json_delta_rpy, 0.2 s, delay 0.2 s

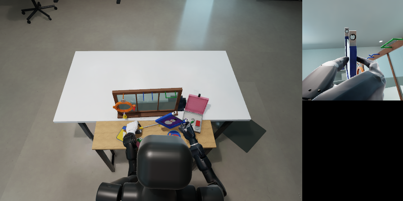R 426 -142 217, 20 69 69, 98 -16 -13, 13, tips 1 93 166, 1 131 179, -12 97 120, -32 101 120, -51 103 118. L 468 117 20, 15 -47 -87, 96 29 1, 15, tips -13 112 155, -13 154 160, 5 116 106, 20 117 104, 41 119 104. Camera -81 41 1200, 56 1 -83, 3 -100 1

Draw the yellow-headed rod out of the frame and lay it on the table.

{"right": {"grip": 0.00}, "left": {"position": {"x": 0.0, "y": -0.1, "z": -4.5}, "grip": 0.00}}
